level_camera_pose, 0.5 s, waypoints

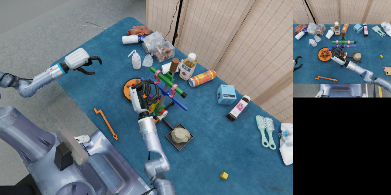R 34 573 363, 70 1 71, -71 1 70, 9, tips -6 98 108, -20 112 139, -24 79 88, -41 80 80, -57 82 66. L -250 680 521, 66 76 -1, 63 -54 56, 52, tips 2 91 130, 19 133 151, 19 78 80, 37 82 73, 54 83 64. Camera 850, 0 89 46, 100 0 0
R509643341570501571429501570009t500500500i500500500m500500500r500500500l500500500 L437670380566576499563446556052t500500500i500500500m500500500r500500500l500500500

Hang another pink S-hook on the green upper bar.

R508645341571500570430501571000t500500501 L437670380566575499563446556050
